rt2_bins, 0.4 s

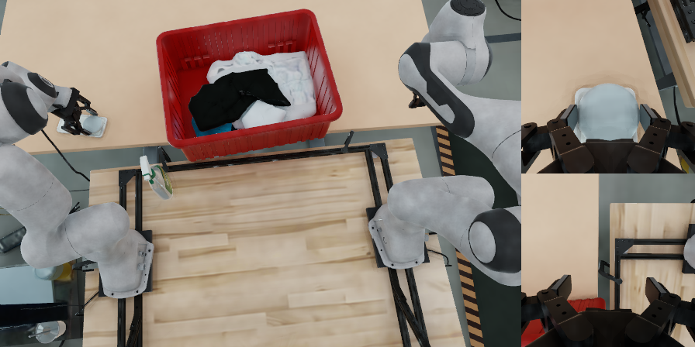R 330 -471 302, -1 -1 -100, -100 3 1, 85. L 470 585 43, -10 -37 -92, -97 25 0, 70. Camera -183 5 1217, 32 -2 -95, -10 -100 -1

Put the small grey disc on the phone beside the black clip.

0 128 128 128 128 128 128 0 128 128 128 128 128 128 166
